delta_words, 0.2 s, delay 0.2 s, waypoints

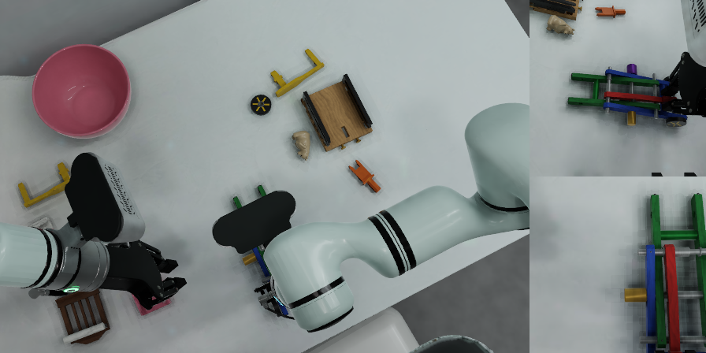R 29 904 64, -4 100 8, 89 1 45, 17. L -117 793 65, 49 87 -1, 46 -27 -85, 20. Camera 949, 0 97 23, 100 0 0

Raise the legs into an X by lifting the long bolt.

R right 10 up 40 near 3 tipaway 0 close 1 L down 1 away 1 tipaway 0 close 1
